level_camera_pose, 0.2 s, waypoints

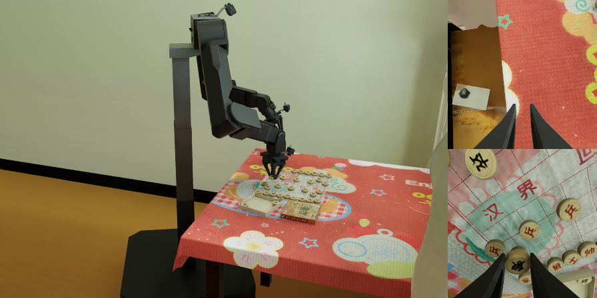R 200 743 1722, -1 100 -4, 60 -2 -80, 27. L 274 686 2119, 50 83 -25, -44 0 -90, 16. Base. Camera 797, 0 34 94, 100 0 0
R550686680499600496560498420027 L568671780550583475456500410016 B500500500

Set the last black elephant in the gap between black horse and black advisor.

R557685695499600499539499408023
